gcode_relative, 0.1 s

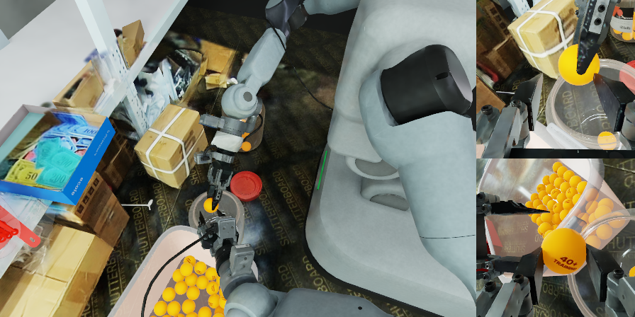R 317 264 287, 1 78 -62, 60 -50 -62, 37. L 310 294 294, 60 -69 -39, -80 -54 -28, 47. Camera 129 578 1023, 19 -54 -82, -94 -33 0

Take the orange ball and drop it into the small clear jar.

T1 G91 G1 X1.1 Y-3.1 Z-14.3 A-1.4 B-2.7 C2.0 S32.9
T2 G91 G1 X-1.5 Y20.5 Z-0.1 A1.4 B1.8 C0.5 S47.3
